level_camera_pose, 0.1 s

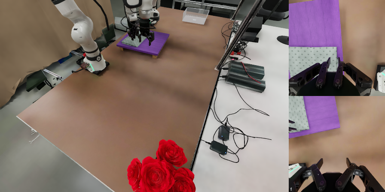R -6 522 884, 0 100 0, 83 0 -56, 90. L -121 617 1147, 1 100 0, -48 1 -88, 36. Camera 779, -2 81 58, 100 2 0
R498631471500600500583500444090 L470654537501600500452501412036

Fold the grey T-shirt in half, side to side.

L470655536501600500452501412036
